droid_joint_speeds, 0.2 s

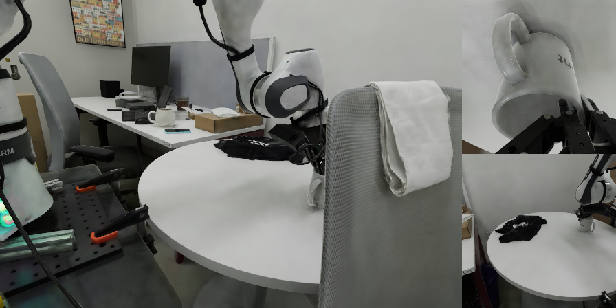R joints -15 43 -2 -108 -2 173 6, 683 -208 75, 35 -13 -93, 34 94 0, 11. Camera 80 -521 342, 60 72 -34, 78 -62 6

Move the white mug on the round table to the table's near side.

[0.00, -0.45, 0.06, -0.41, -0.04, -0.01, -0.09, 1.00]
